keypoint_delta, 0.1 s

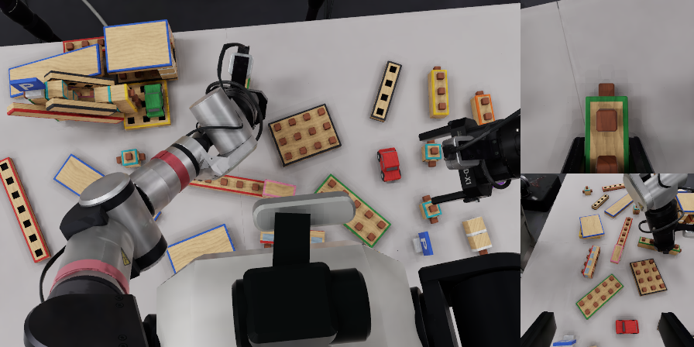R 273 925 154, -75 65 -12, -14 2 99, 88. L -43 1204 344, 7 88 47, 99 0 -14, 31. Camera 1224, 0 99 15, 100 0 0

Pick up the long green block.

L501497500468499504530499495
